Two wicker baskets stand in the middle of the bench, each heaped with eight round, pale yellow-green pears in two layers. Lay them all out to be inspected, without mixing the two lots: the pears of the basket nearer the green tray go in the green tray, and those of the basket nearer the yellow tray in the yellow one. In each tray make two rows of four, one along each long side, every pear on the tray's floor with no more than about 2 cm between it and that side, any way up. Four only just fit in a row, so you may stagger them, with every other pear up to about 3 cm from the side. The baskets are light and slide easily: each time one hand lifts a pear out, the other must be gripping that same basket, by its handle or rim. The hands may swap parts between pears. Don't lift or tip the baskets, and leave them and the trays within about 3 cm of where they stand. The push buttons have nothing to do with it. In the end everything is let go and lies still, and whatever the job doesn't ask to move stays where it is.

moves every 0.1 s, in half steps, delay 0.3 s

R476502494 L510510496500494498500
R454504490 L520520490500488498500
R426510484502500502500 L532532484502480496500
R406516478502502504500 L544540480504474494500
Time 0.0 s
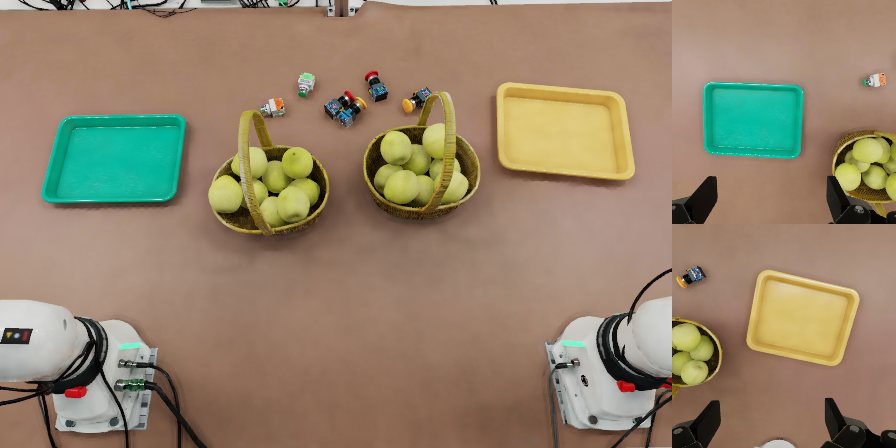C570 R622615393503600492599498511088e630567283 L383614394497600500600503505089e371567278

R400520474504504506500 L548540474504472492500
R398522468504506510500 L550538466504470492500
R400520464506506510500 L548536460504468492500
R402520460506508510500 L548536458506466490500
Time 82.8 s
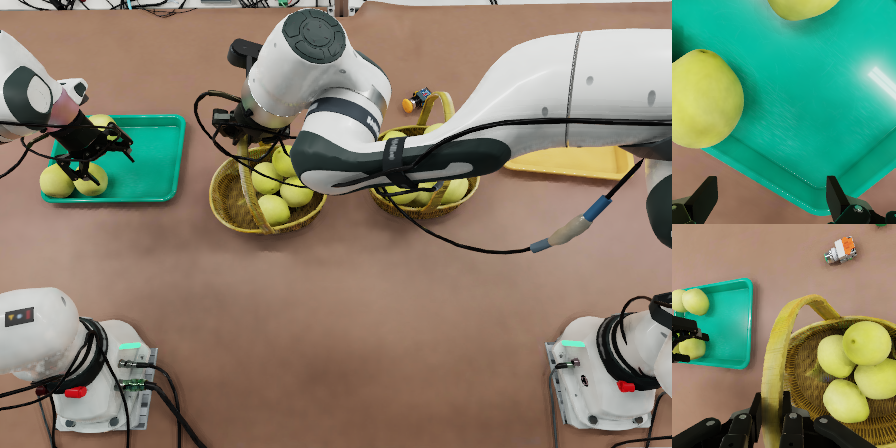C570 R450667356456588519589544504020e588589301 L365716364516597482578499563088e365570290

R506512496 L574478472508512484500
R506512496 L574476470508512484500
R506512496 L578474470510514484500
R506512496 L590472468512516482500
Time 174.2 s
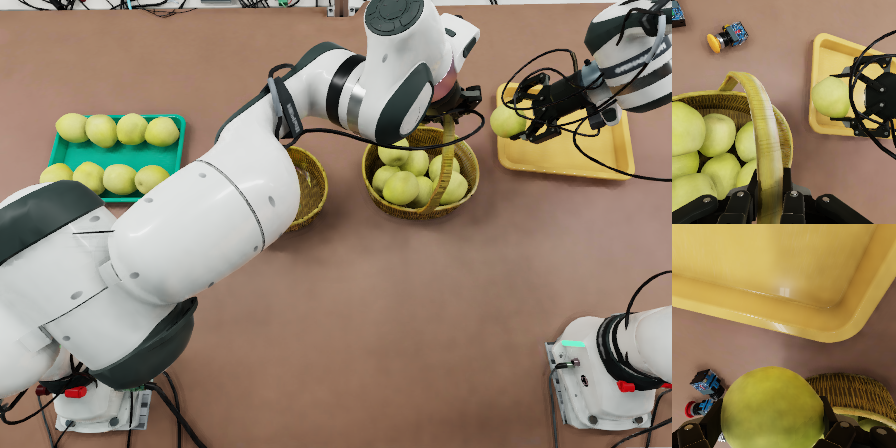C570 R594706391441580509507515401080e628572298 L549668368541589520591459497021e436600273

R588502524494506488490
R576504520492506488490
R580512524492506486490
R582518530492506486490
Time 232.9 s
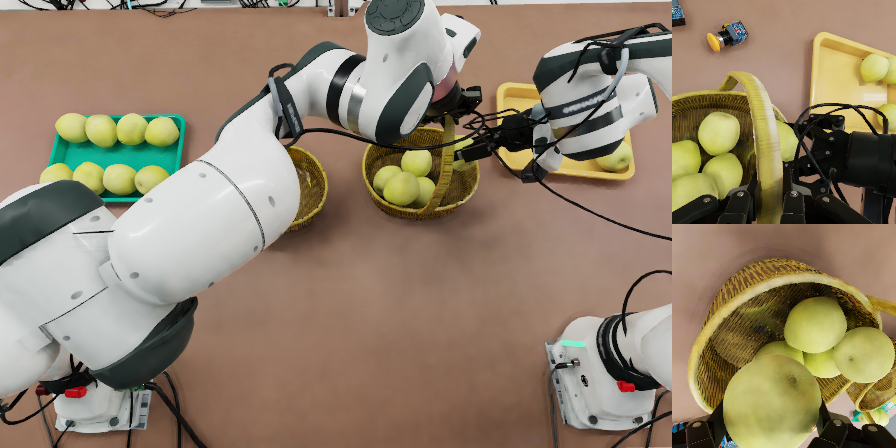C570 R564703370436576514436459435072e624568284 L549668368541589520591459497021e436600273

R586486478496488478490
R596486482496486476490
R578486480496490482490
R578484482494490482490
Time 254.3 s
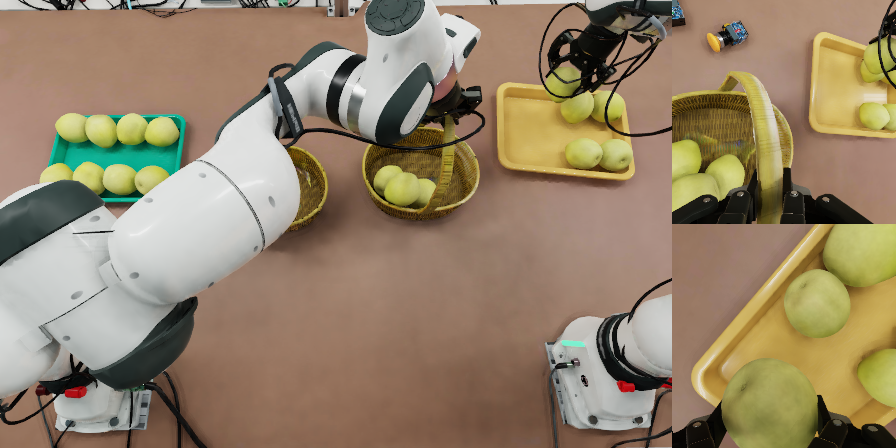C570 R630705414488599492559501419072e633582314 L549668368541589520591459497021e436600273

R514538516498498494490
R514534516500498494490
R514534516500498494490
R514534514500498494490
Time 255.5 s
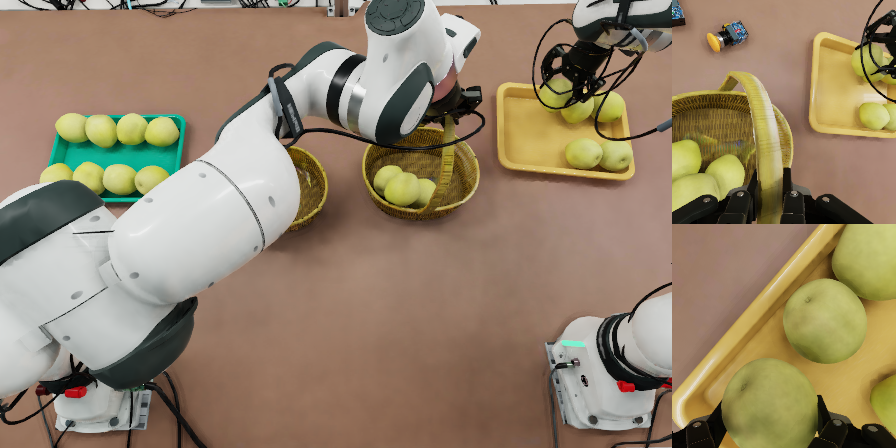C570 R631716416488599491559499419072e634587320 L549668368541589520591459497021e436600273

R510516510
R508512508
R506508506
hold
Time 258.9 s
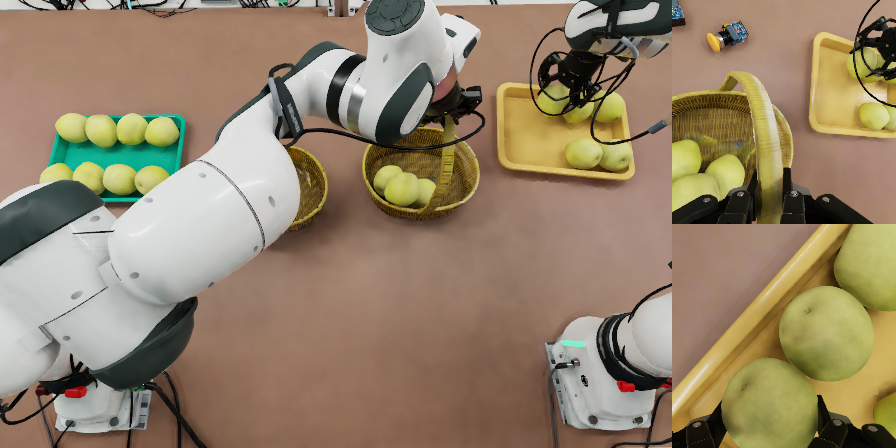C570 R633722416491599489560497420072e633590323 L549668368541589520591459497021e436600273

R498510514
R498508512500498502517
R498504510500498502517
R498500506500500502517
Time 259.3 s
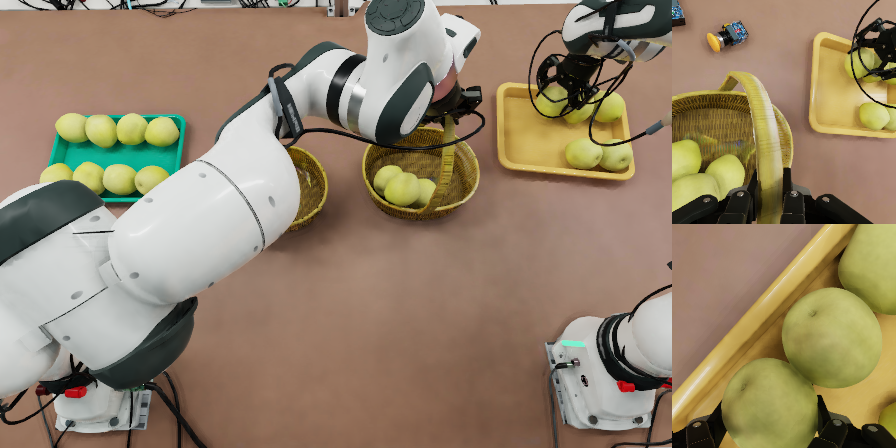C570 R633724416492599490560497420072e633591324 L549668368541589520591459497021e436600273

R498498502500500502512
R498496498
R498496496
R498498494
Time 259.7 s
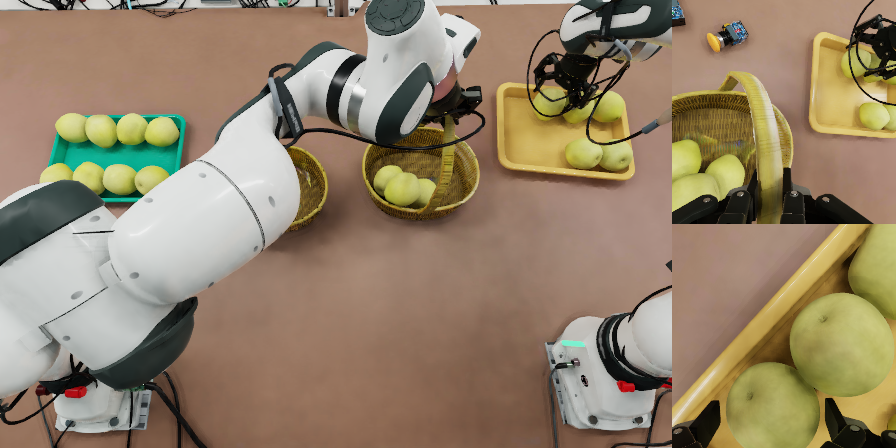C570 R633725418492599490560497420088e633592325 L549668368541589520591459497021e436600273

R498498494
R498498494
R498498494
R496498494
R498488496498492504500
R498478496498484506500
R502460500498472510500
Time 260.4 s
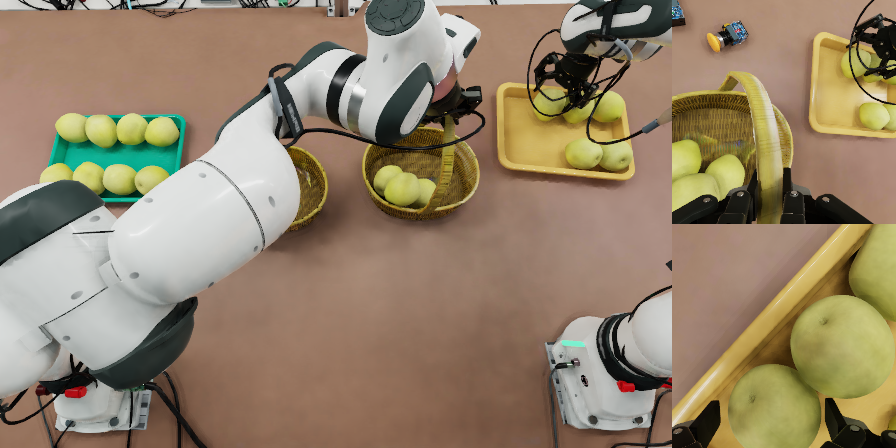C570 R633725418491599491560498420088e633592325 L549668368541589520591459497021e436600273

R502444504500464514500
R498432500502458518500
R492428494502456520500
R480428484502454520500
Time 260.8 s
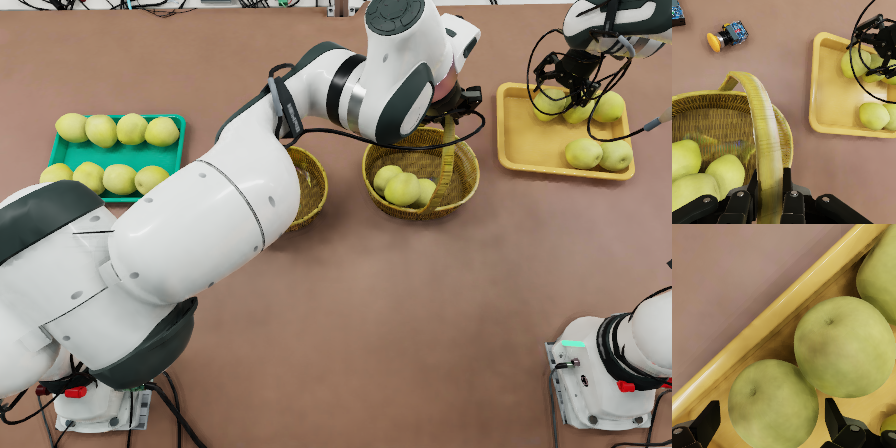C570 R633724418489599488568499427088e635592325 L549668368541589520591459497021e436600273

R472430476502454520500
R466434470504452520500
R466436468506452520500
R466438464506452520500
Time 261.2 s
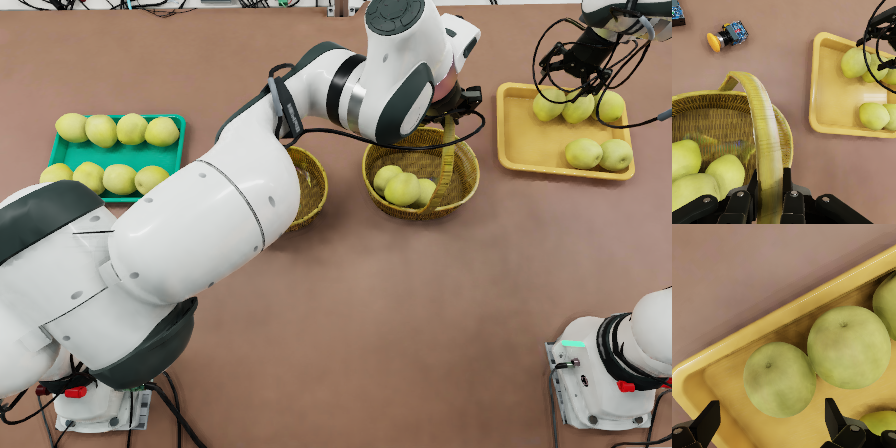C570 R632714417482597485583507444088e638590323 L549668368541589520591459497021e436600273

R468440458506454522500
R468442454508454522500
R470444452508456522500
R470448448510456522500
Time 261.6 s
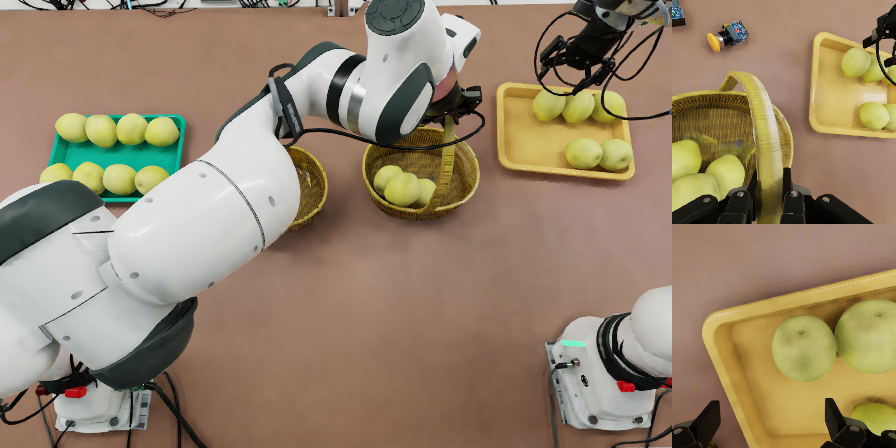C570 R626705414475595482593518468088e639586319 L549668368541589520591459497021e436600273

R468448446510456522500
R468452444512456522500
R468454442512456522500
R468458440512456522500
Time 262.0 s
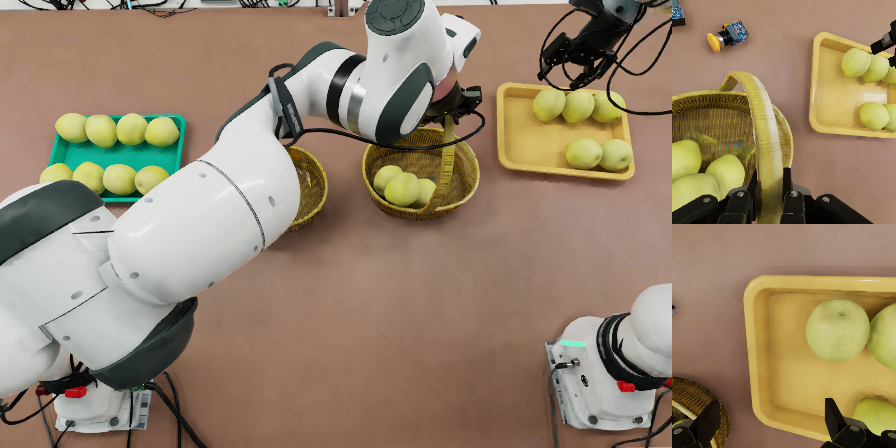C570 R621697409467592479595532492088e640583315 L549668368541589520591459497021e436600273

R468460436512458522500
R468468432514458522500
R468474428516458522500
R464488418516460522500
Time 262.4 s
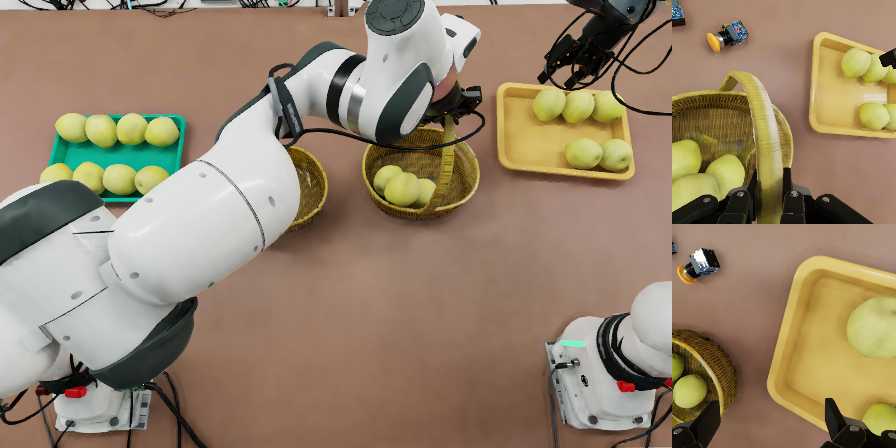C570 R615690403461589475588544517088e640579310 L549668368541589520591459497021e436600273

R460500410516460524500
R452514410518462524500
R446524412518462522500
R462522436516474514500
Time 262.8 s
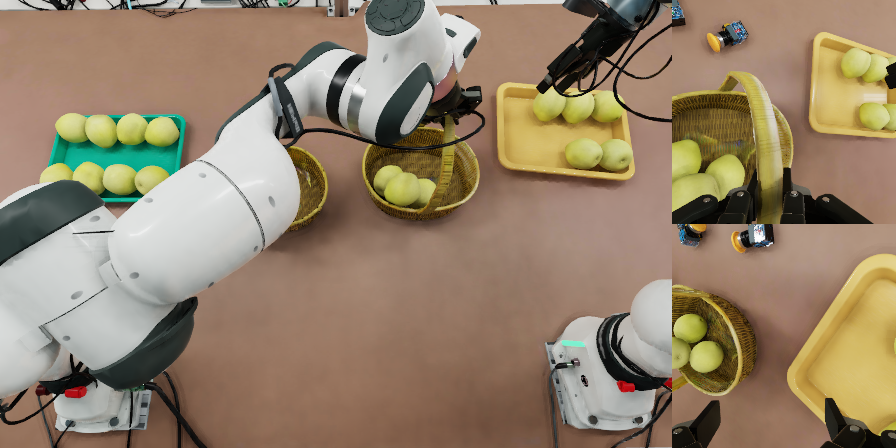C570 R608687394455585472575553540088e639576305 L549668368541589520591459497021e436600273

R456526446516476514500
R450528450518476516500
R458524460516480512500
R452530458518480512500
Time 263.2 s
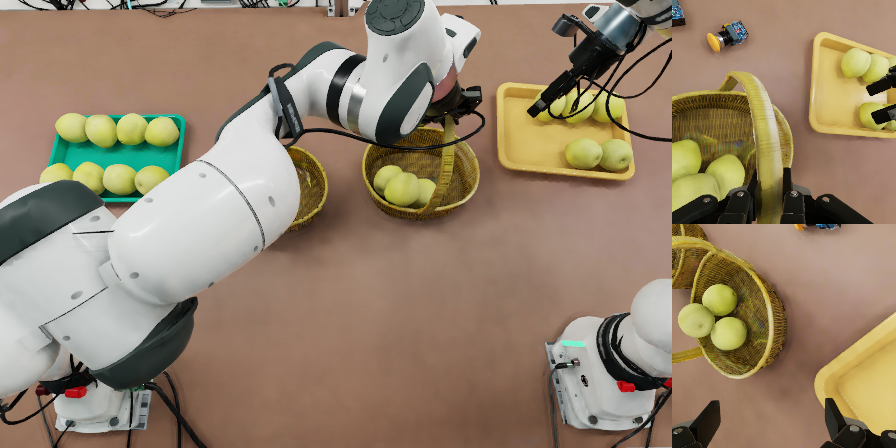C570 R600689383449580468557559557088e637574301 L549668368541589520591459497021e436600273

R446532458520476514500
R452526464518480512500
R446530462518478514500
R440534462520478516500
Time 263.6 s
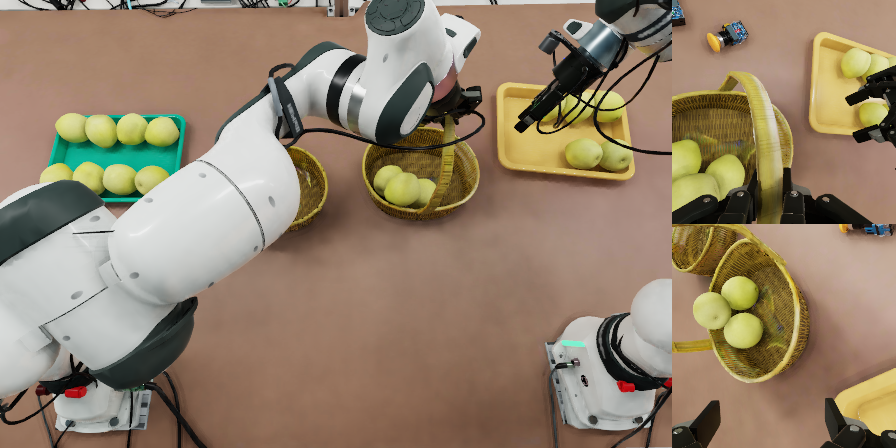C570 R593693378446577466544560566088e636574301 L549668368541589520591459497021e436600273

R448532468518480514500
R442540466518480514500
R436544468518478516500
R440542474518480514500
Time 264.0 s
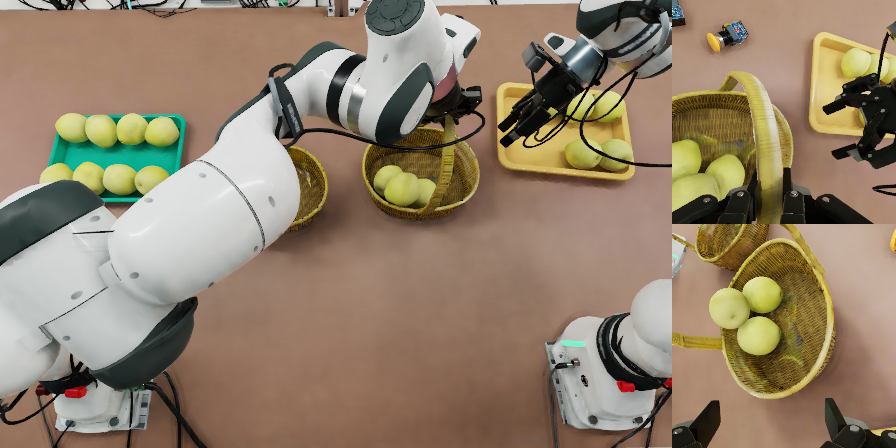C570 R584696373442574465528558576088e635574301 L549668368541589520591459497021e436600273

R434548472518480516500
R434548474518480516500
R444546478516482514500
R450544480514486512500
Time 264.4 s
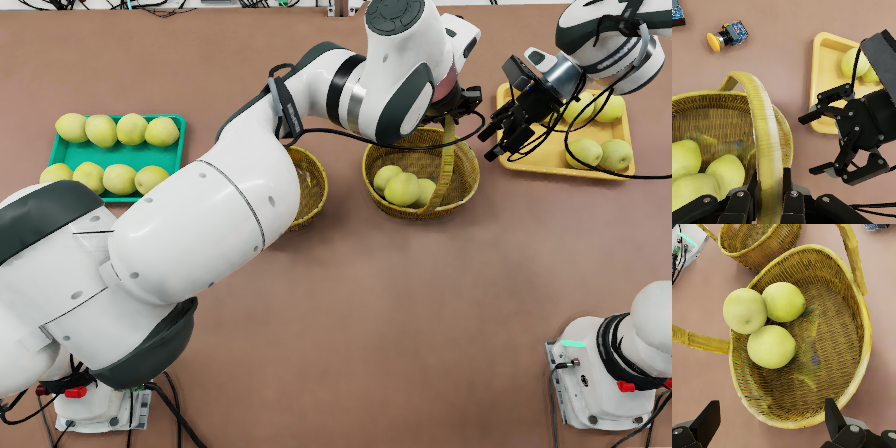C570 R573700367439571464511552585088e633574302 L549668368541589520591459497021e436600273

R458540486512488510500
R464536488510490508500
R474530492508494504500
R478528494
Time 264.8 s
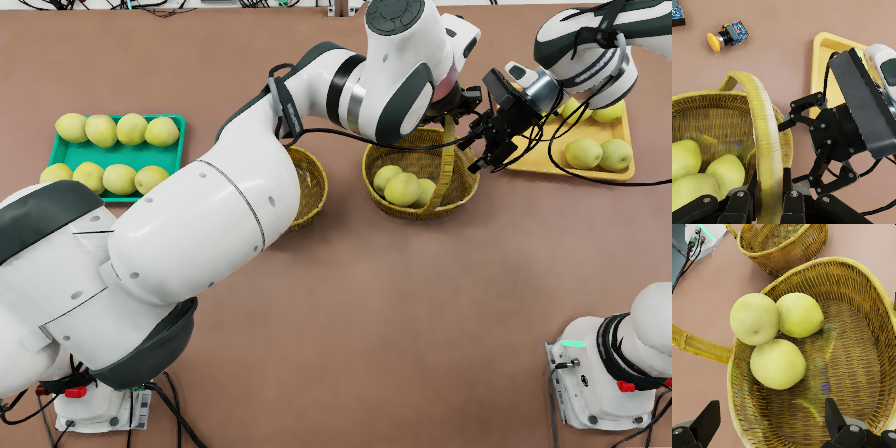C570 R564705363436568463497546589088e632576305 L549668368541589520591459497021e436600273

R482526494
R484526494
R484528492
R486530492
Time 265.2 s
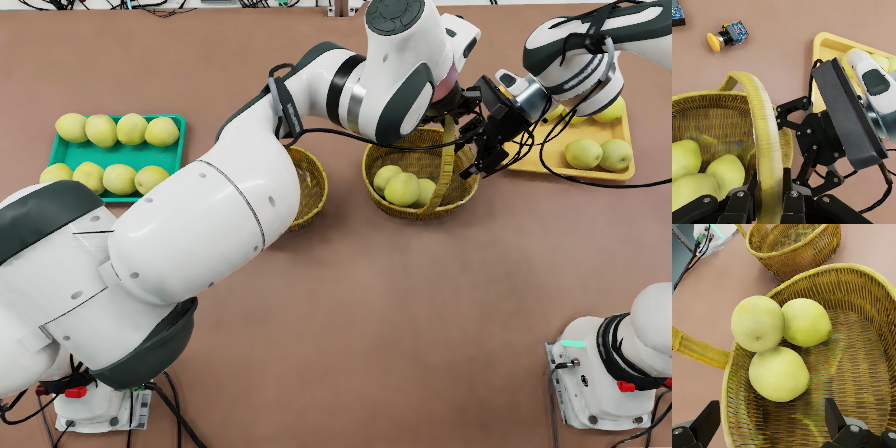C570 R560707362435566462491543590088e632577308 L549668368541589520591459497021e436600273

R486530492
R488528492502502498500
R492524494
R496522496
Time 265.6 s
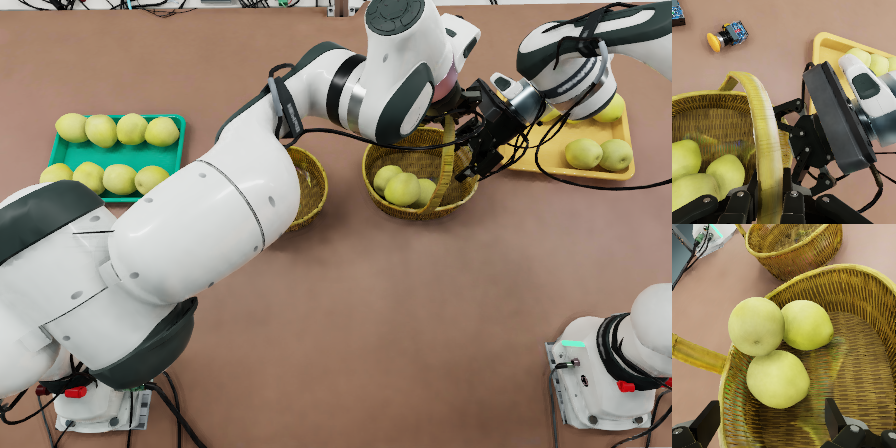C570 R558709361435566462491543590088e632578308 L549668368541589520591459497021e436600273

R498518498
R498516498
R500516498
R500516498
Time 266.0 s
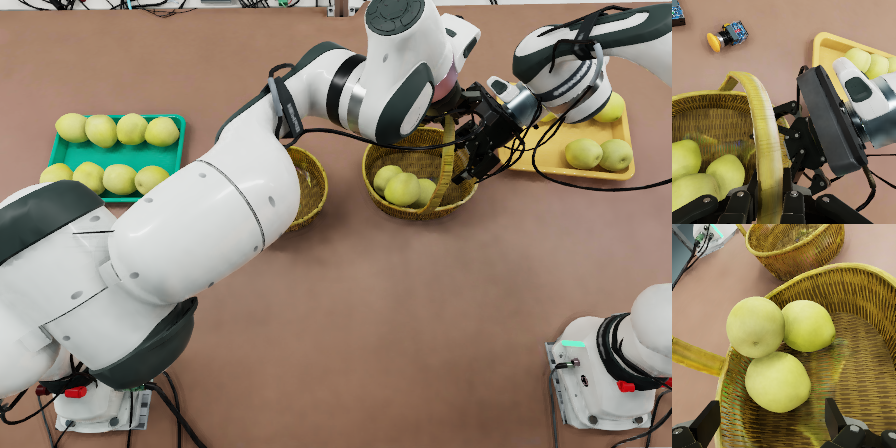C570 R557710360435566462491543590088e632579309 L549668368541589520591459497021e436600273

R500514498
R500510498
R500506500
hold
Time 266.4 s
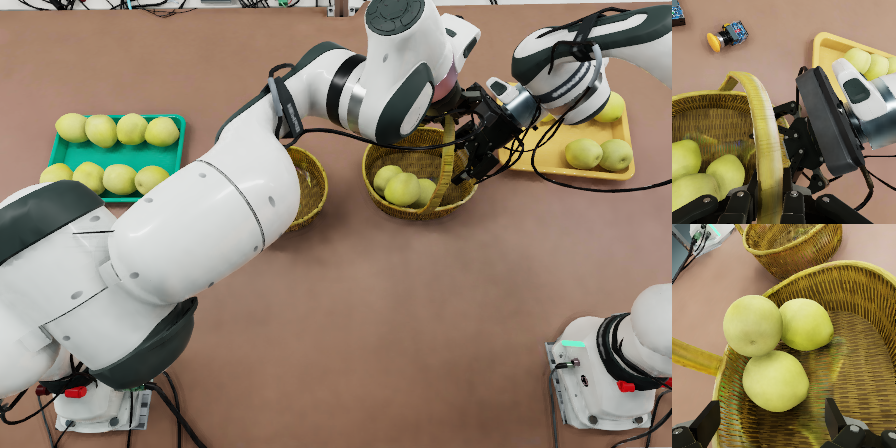C570 R557711360435566463491542590088e632579310 L549668368541589520591459497021e436600273

hold
hold
hold
hold
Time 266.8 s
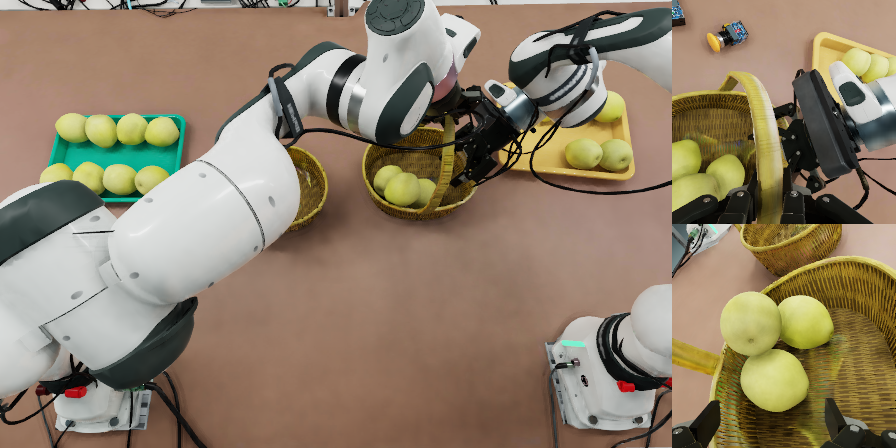C570 R556712360436567463492542590088e631579310 L549668368541589520591459497021e436600273

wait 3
R486510492
R474522484
R460538476
R452550470
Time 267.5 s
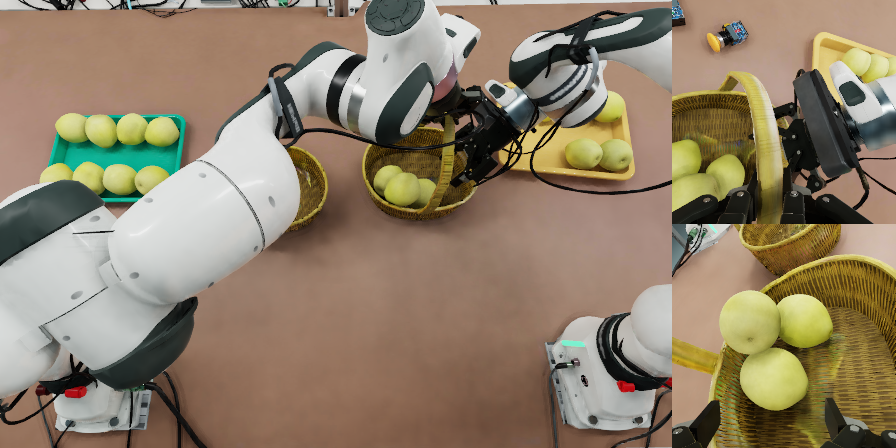C570 R556712360436567463492542590088e631579310 L549668368541589520591459497021e436600273

R450554468
R452552470
R460544476
R466536482
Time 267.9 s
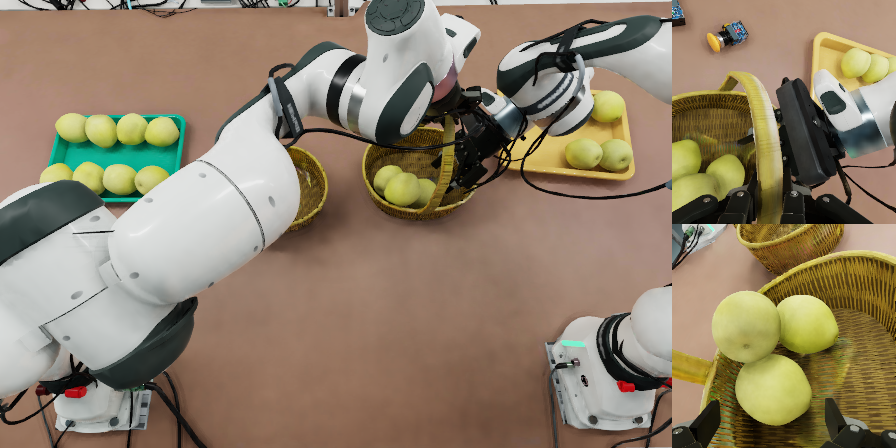C570 R551717357436567464493542591088e629581312 L549668368541589520591459497021e436600273

R478520490
R486508498
R490500502
R492496506
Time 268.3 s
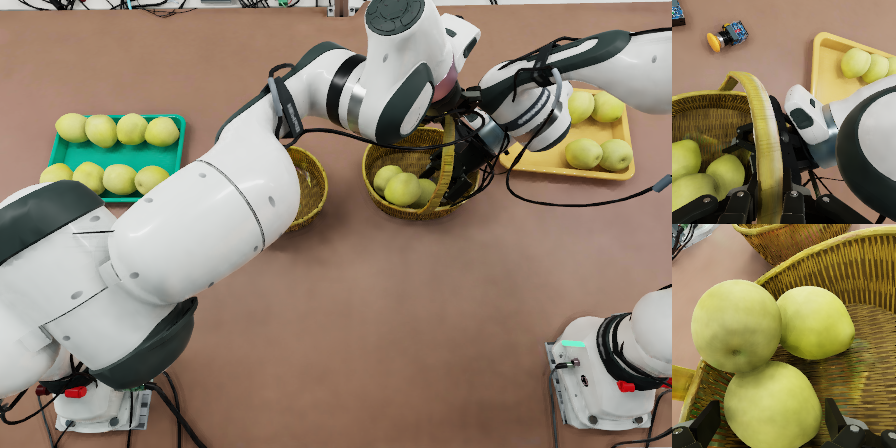C570 R546724353436568463493542590088e627584317 L549668368541589520591459497021e436600273

R492496506
R492496506
R492496504
R494496504
R498498504500500502460
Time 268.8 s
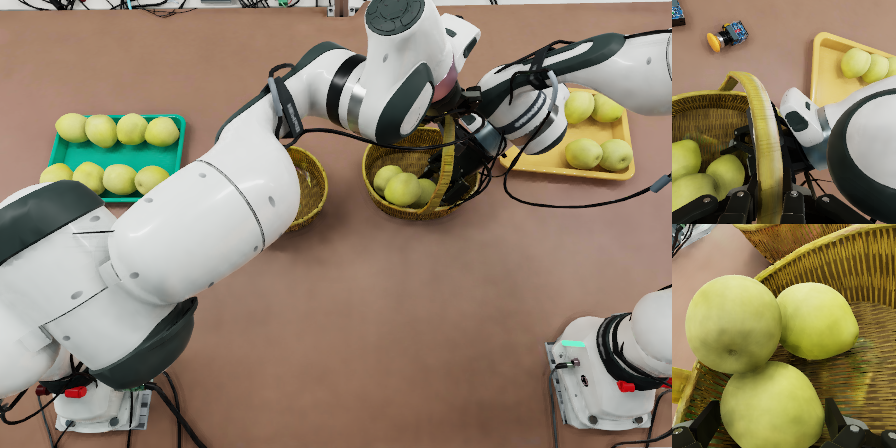C570 R545725352436568463493542590088e627585318 L549668368541589520591459497021e436600273

R502498502500500500460
R502500502500500500460
R502502500500500500460
R502502498500498500460
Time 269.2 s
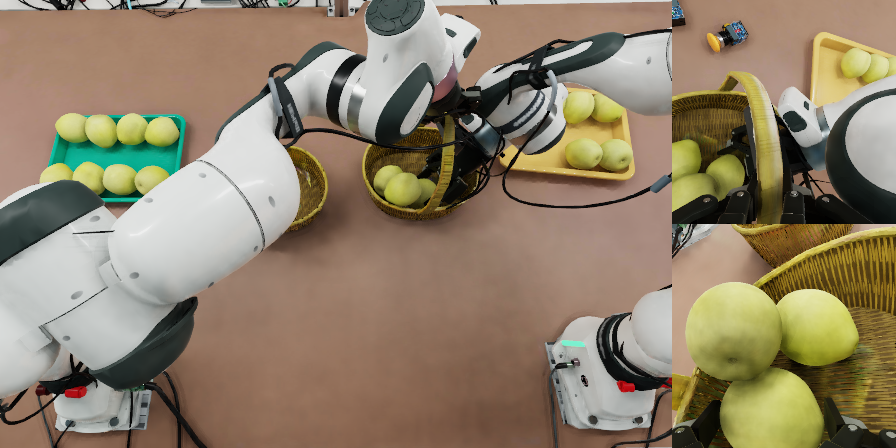C570 R544724353436568464492542591082e627585318 L549668368541589520591459497021e436600273

R502502498500498500460
hold
hold
hold
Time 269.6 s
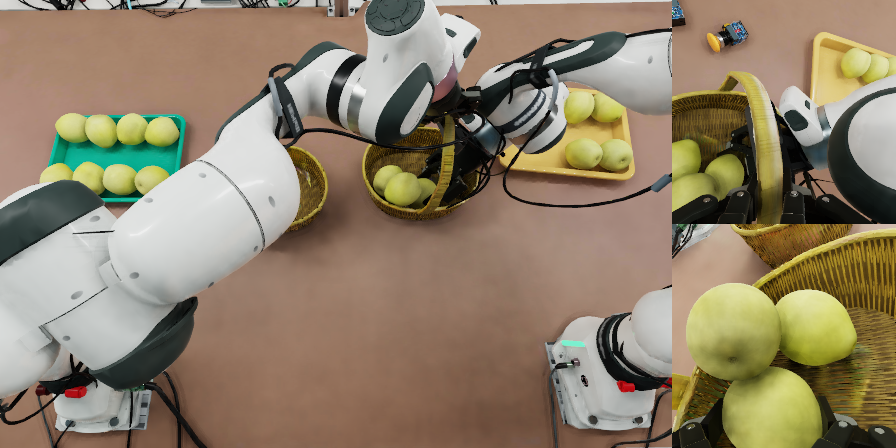C570 R544724353436567464492542591078e627585318 L549668368541589520591459497021e436600273

hold
R518484498
R534468500
R554448500
R570428498
R586414494
R596406488502498494490
R600408492500498490490
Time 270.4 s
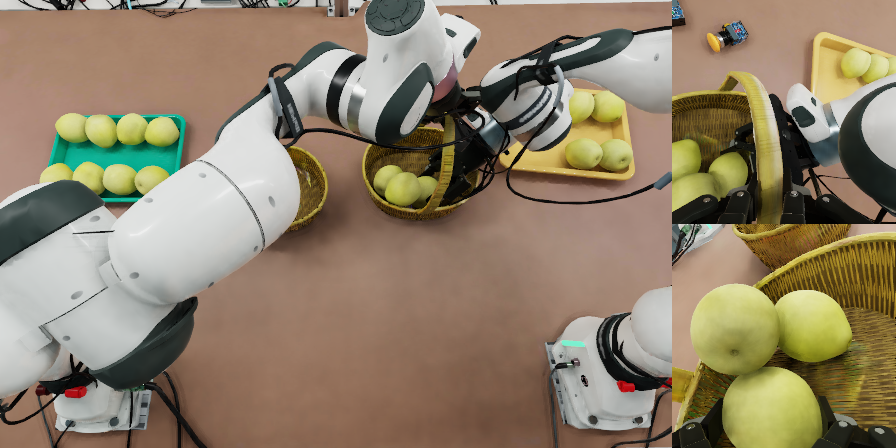C570 R547722354434566464492542590078e629584317 L549668368541589520591459497021e436600273

R602412498500498488490
R596424514498500484490
R590436526494502482490
R574448526492504482490
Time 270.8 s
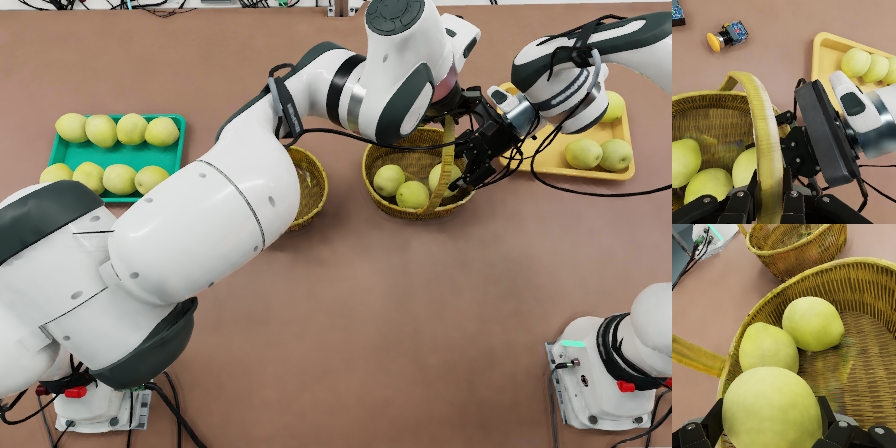C570 R557711357433565464491542590078e632578309 L549668368541589520591459497021e436600273

R572454534492506480490
R576458538490506480490
R584458540488508478490
R566462530490506482490
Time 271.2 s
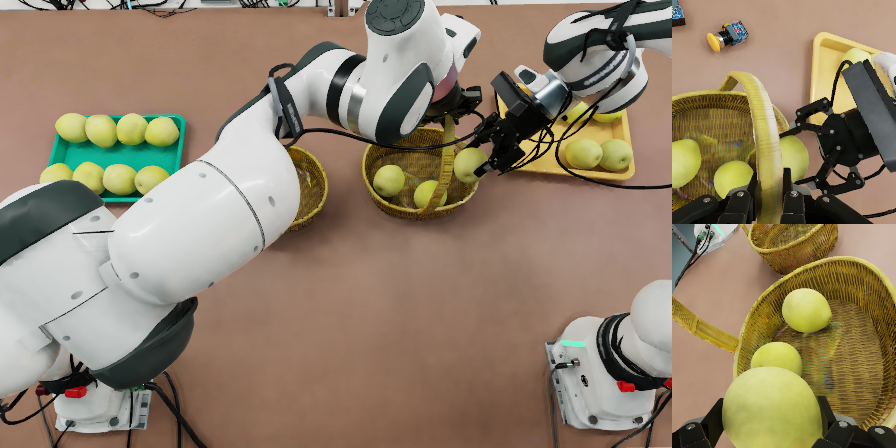C570 R569704362436568464494542590078e634574303 L549668368541589520591459497021e436600273

R572476522488508480490
R580488514488510476490
R578496508486510474490
R584502506486510474490
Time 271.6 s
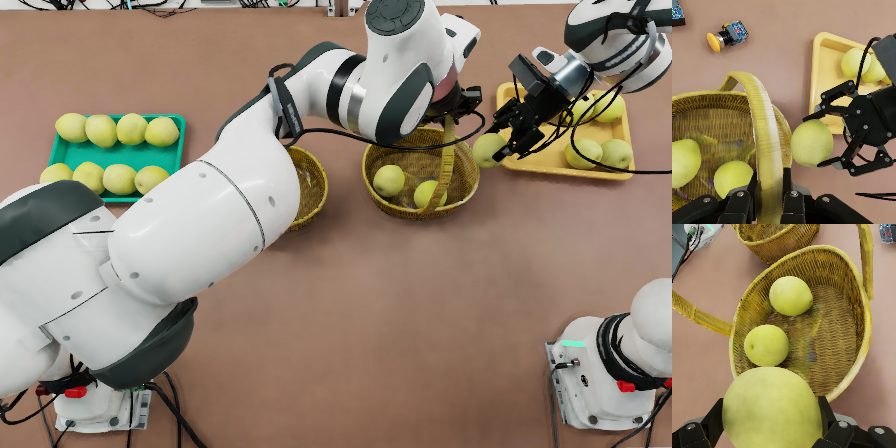C570 R579700368439571464499545589078e635574303 L549668368541589520591459497021e436600273

R588508504486510474490
R594514506486512474490
R596514514486512476490
R598512520486512478490
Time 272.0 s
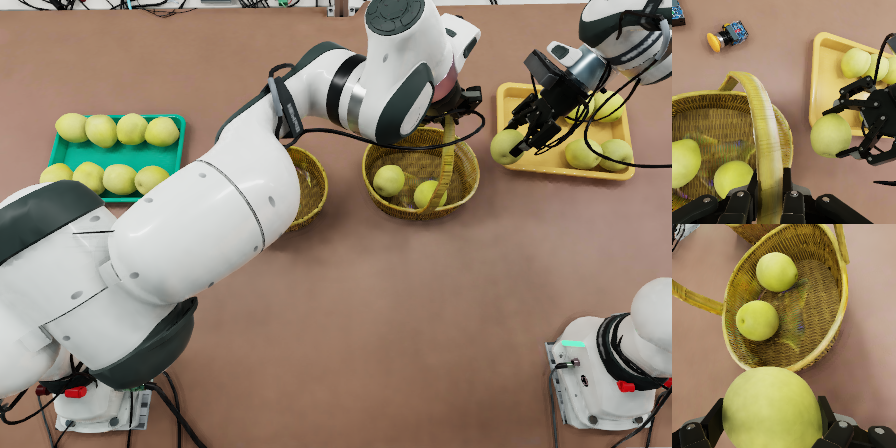C570 R591701371446575463508548587078e637575303 L549668368541589520591459497021e436600273

R598510526486510480490
R574506522488508484490
R572504526490508484490
R576502530490508484490
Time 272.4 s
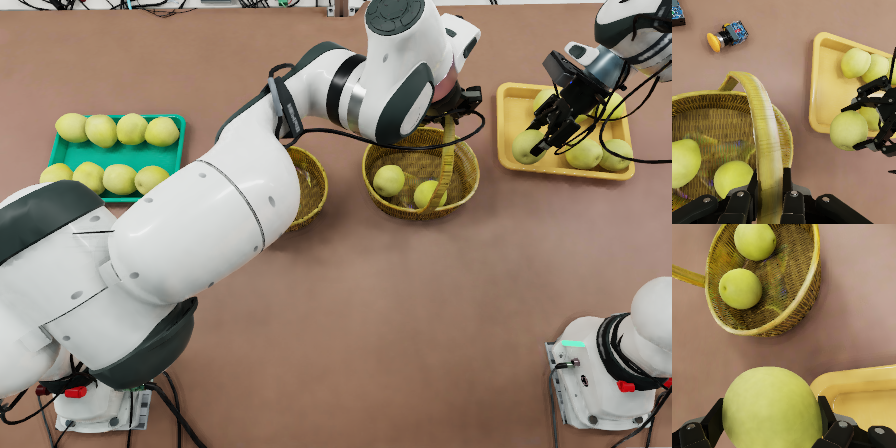C570 R605704373452579463517550585078e639576304 L549668368541589520591459497021e436600273

R580500532490508484490
R582498532490508484490
R580498532490508484490
R562514524490508486490
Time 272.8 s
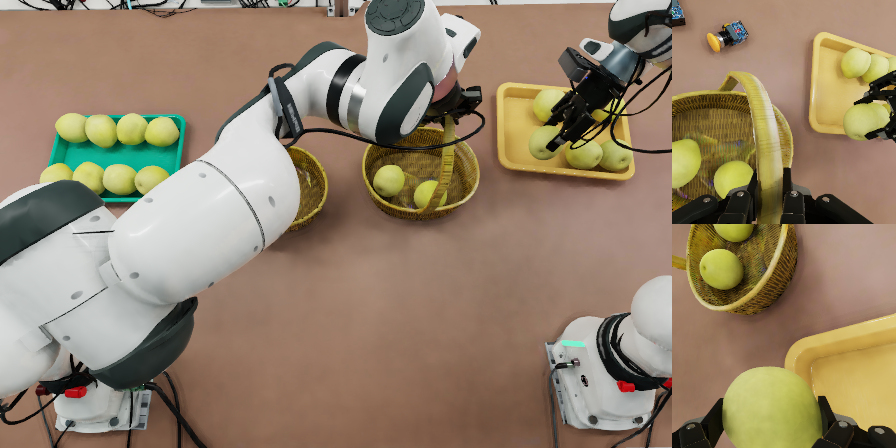C570 R616706377455581463522551583078e642578307 L549668368541589520591459497021e436600273

R542526516490506486490
R528534508490506486490
R518528506490504488490
R514524506494504488490
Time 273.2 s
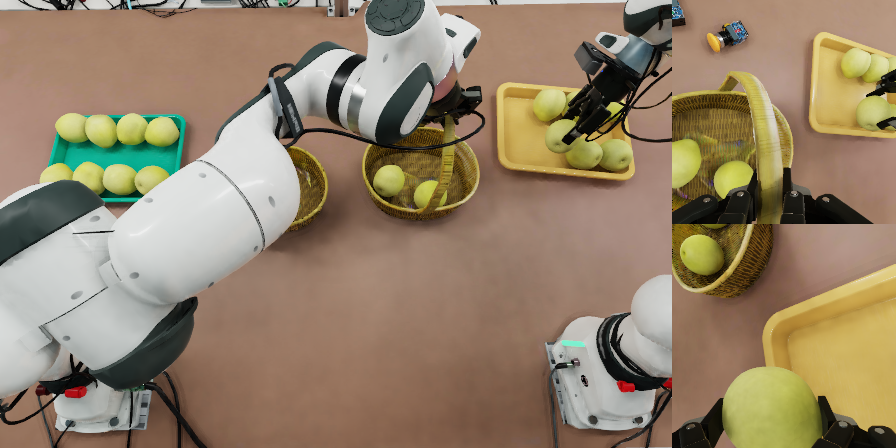C570 R626708382457582463527551582078e645581311 L549668368541589520591459497021e436600273

R512518506496504488490
R512516506496504486490
R510514504496504486490
R510514504496504486490
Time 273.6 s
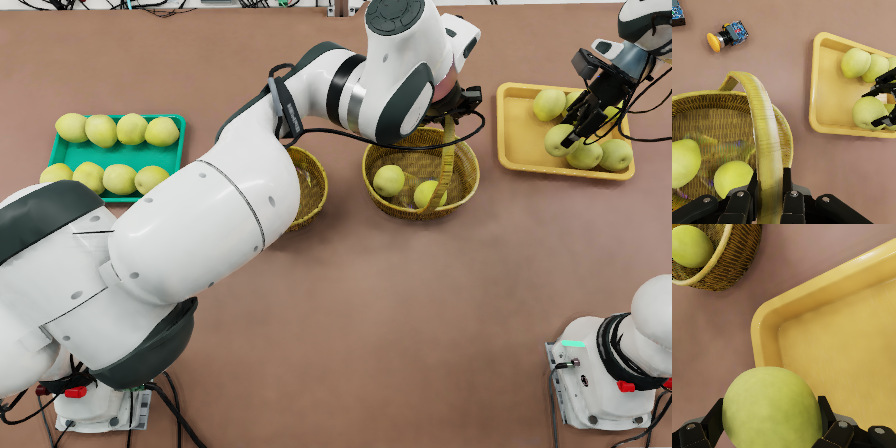C570 R628713382458582461528553580078e647584314 L549668368541589520591459497021e436600273

R508516504496504488490
R510514504496504488490
R510510504496504488490
R512504504496504488490
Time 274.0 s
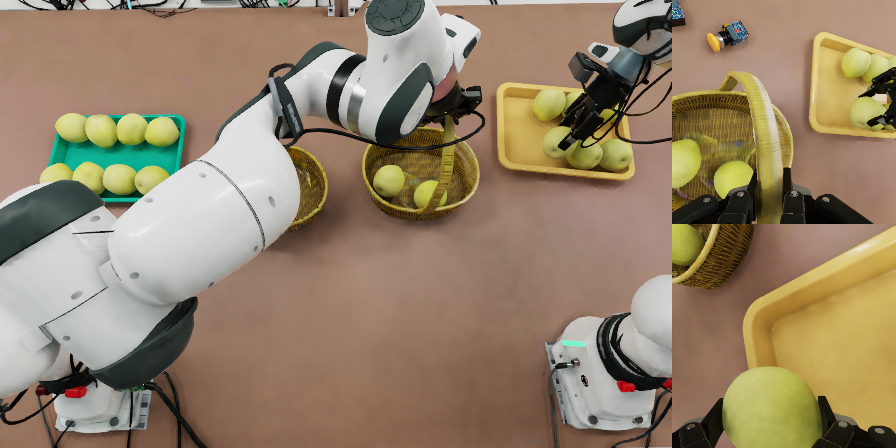C570 R628716382459582460530553579078e647585316 L549668368541589520591459497021e436600273

R510498504498502488490
R510496504498502490490
R510496504498502490490
R510494502498502490490
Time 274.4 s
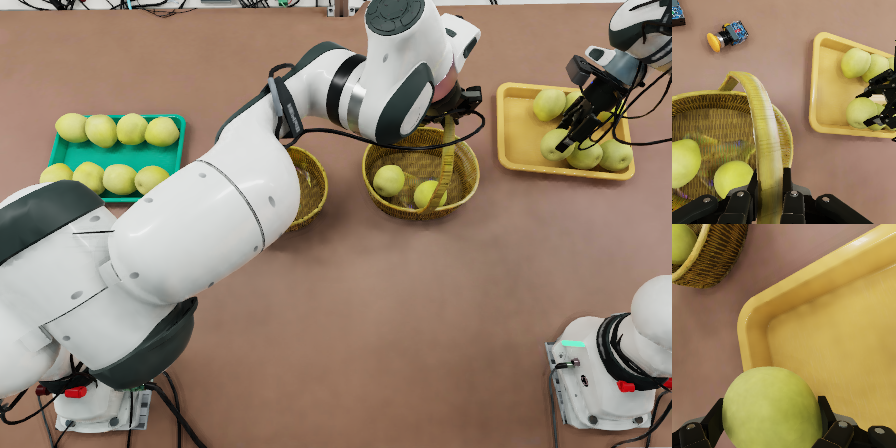C570 R628718382459582460531553579078e647586317 L549668368541589520591459497021e436600273

R508494502498502492490
R506494500498502494490
R504494498
R502494496
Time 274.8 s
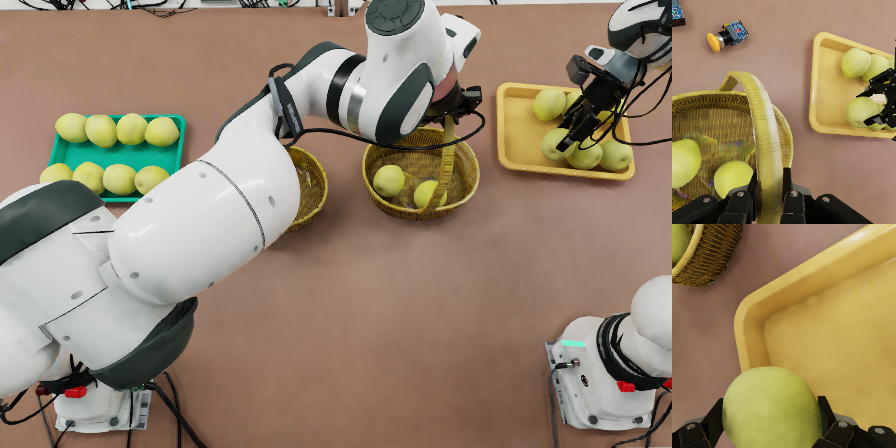C570 R628718383461583460532553578078e647586317 L549668368541589520591459497021e436600273

R502494496
R500494494
R500494494
R500494496
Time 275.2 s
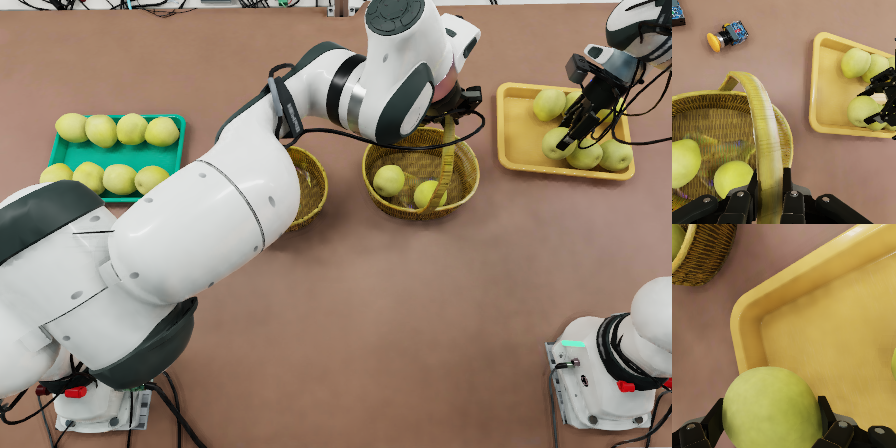C570 R629718383463584460534553578078e646586317 L549668368541589520591459497021e436600273

R500494496
R500496496
R500498496
hold
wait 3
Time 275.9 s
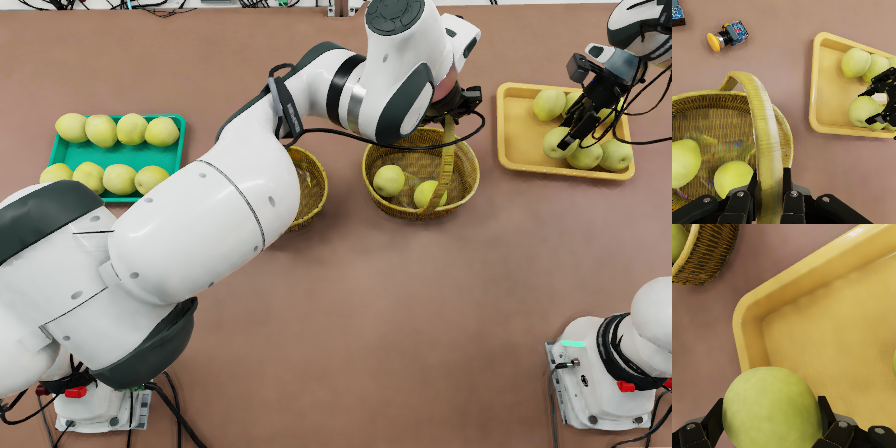C570 R629718383463584460534553578078e646585317 L549668368541589520591459497021e436600273

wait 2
R498520496
R496538496
R496548498
R498556504
R498548508
R498538512
R500528514
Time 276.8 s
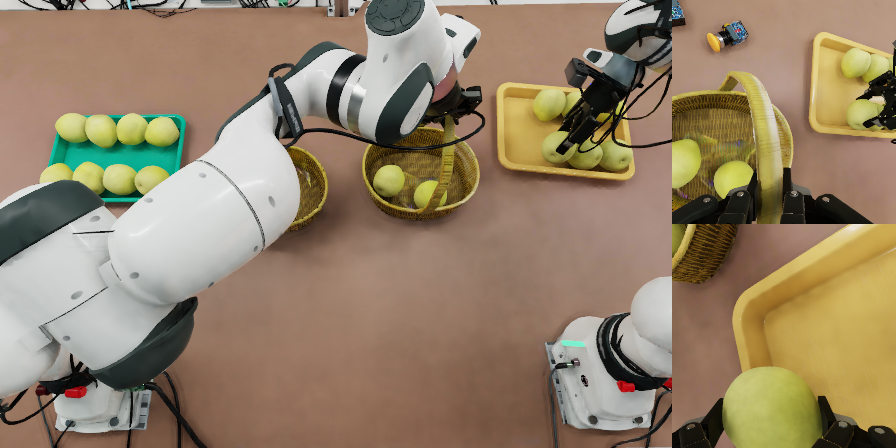C570 R629719381463583459534553577078e646585317 L549668368541589520591459497021e436600273

R500522516
R500520516
R500520512
R498516510502498502514
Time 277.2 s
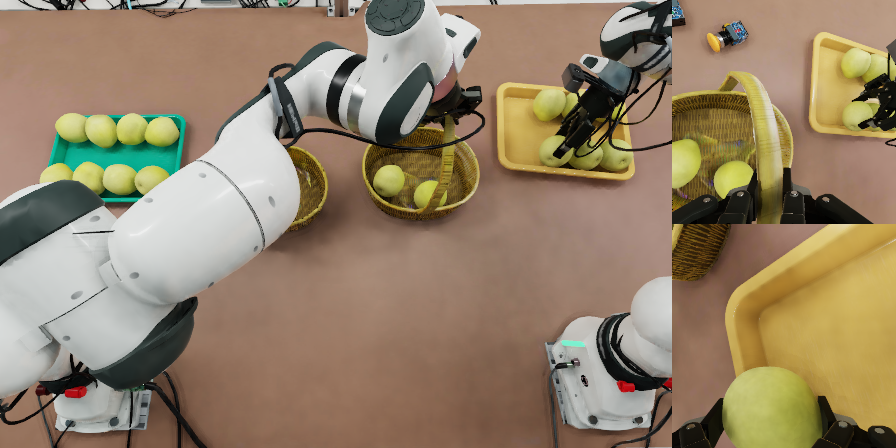C570 R629723381462583459535554577078e647587318 L549668368541589520591459497021e436600273

R500510508500498502511
R500504506500498502511
R500500506500498502506
R500496504
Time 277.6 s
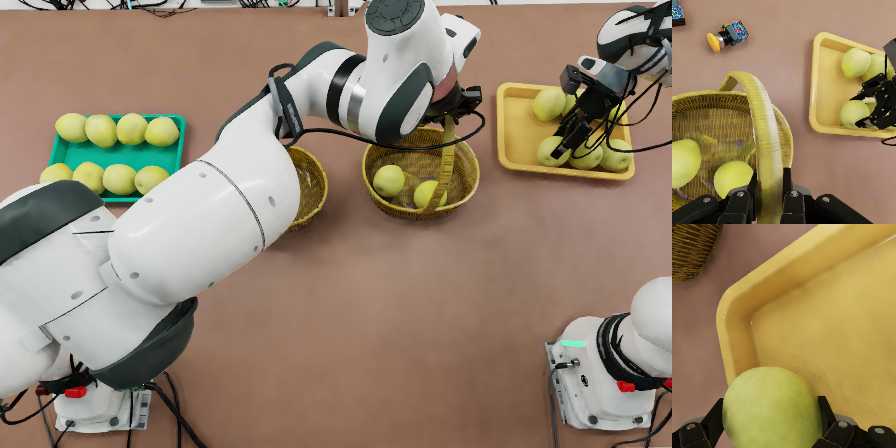C570 R628725382462584460535553577080e647588319 L549668368541589520591459497021e436600273

R500494500
R500494498
R500494496
R500496496
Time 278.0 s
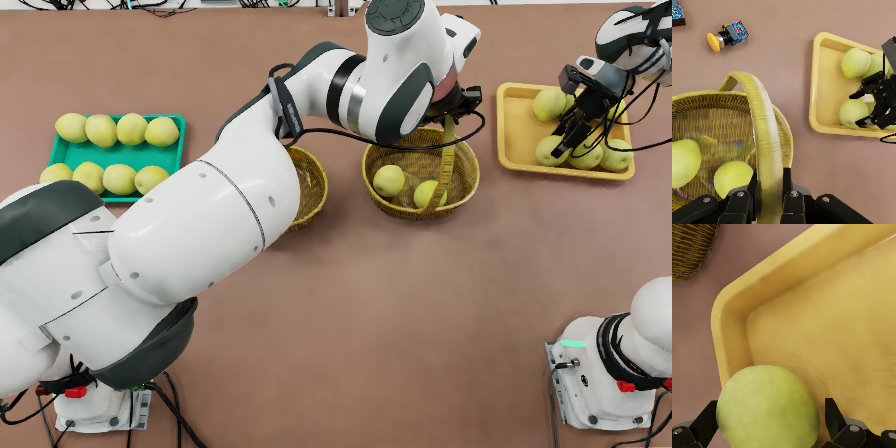C570 R629726383462584460534553578088e647589320 L549668368541589520591459497021e436600273

R500496496
R500496496
R508478506
R518460516
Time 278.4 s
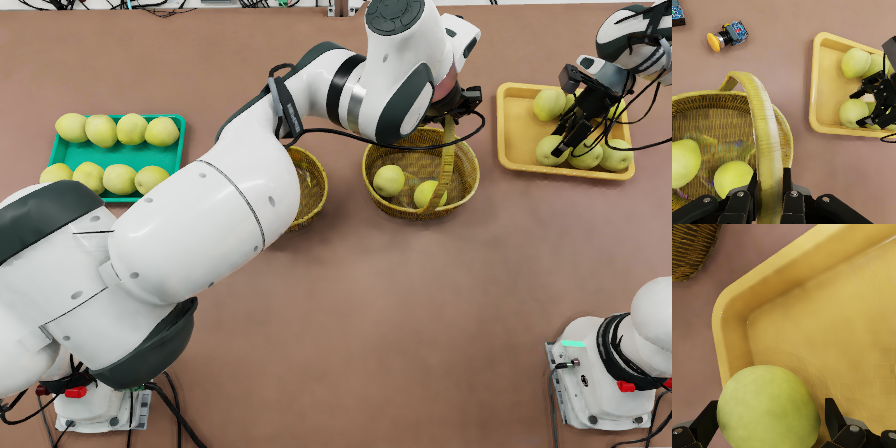C570 R628726383462583460534553578088e647589320 L549668368541589520591459497021e436600273

R522440524
R526424528
R508428514504502502500
R490438500
